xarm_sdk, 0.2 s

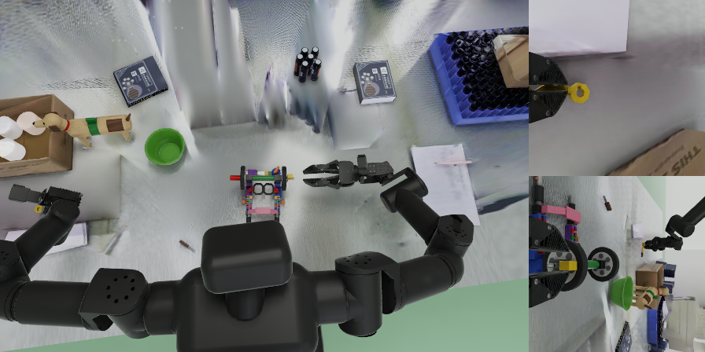R 374 -192 146, 5 97 -25, 100 -5 1, 24. L 306 731 64, 3 67 -74, 99 -12 -7, 8. Camera 43 -41 1224, 30 -1 -96, -4 -100 -1
right.set_servo_cartesian([374.5, -192.2, 145.9, 178.4, -75.7, 88.4])
right.set_gripper_position(191)
left.set_servo_cartesian([306.2, 730.6, 64.3, -174.6, -41.8, 79.7])
left.set_gripper_position(65)

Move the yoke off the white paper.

right.set_servo_cartesian([374.6, -192.2, 145.7, 178.2, -75.7, 88.6])
right.set_gripper_position(194)
left.set_servo_cartesian([306.8, 717.6, 69.2, -172.4, -40.2, 75.9])
left.set_gripper_position(0)
